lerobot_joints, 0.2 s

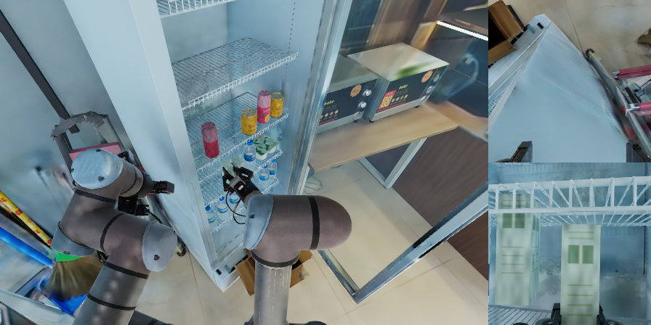R joints 87 -65 130 -245 -55 0, 577 50 942, 84 54 0, -54 84 0, 31. L joints 71 -126 111 -102 -81 -15, 373 268 1071, 48 1 -88, 2 100 2, 87. Camera -71 -9 1666, 68 -1 -73, -2 -100 -1
{"right_j1.pos": 87.4, "right_j2.pos": -64.7, "right_j3.pos": 130.0, "right_j4.pos": -245.0, "right_j5.pos": -54.6, "right_j6.pos": 0.4, "right_grip.pos": 35, "left_j1.pos": 71.2, "left_j2.pos": -126.4, "left_j3.pos": 111.5, "left_j4.pos": -101.7, "left_j5.pos": -80.6, "left_j6.pos": -14.7, "left_grip.pos": 100}

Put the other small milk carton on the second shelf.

{"right_j1.pos": 87.9, "right_j2.pos": -60.4, "right_j3.pos": 129.4, "right_j4.pos": -248.5, "right_j5.pos": -55.2, "right_j6.pos": 0.5, "right_grip.pos": 1, "left_j1.pos": 71.2, "left_j2.pos": -126.4, "left_j3.pos": 111.5, "left_j4.pos": -101.7, "left_j5.pos": -80.6, "left_j6.pos": -14.7, "left_grip.pos": 100}
